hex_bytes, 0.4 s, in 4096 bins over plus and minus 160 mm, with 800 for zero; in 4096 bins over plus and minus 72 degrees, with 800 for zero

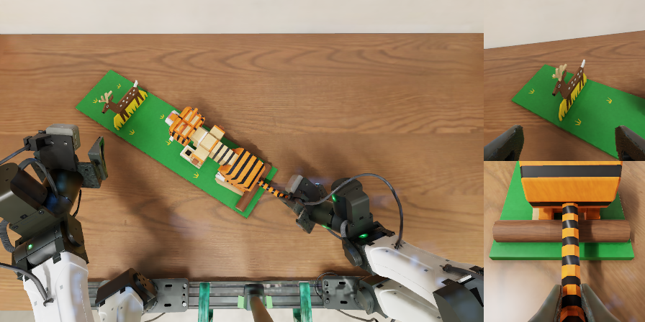R 107 726 156, -70 56 44, 53 0 85, 13. L -312 553 231, -1 39 92, 99 10 -3, 62. Camera 784, 0 95 33, 100 0 0

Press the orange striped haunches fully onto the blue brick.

8097FC7FB800800800E9C68E7D383282C8297C34FB
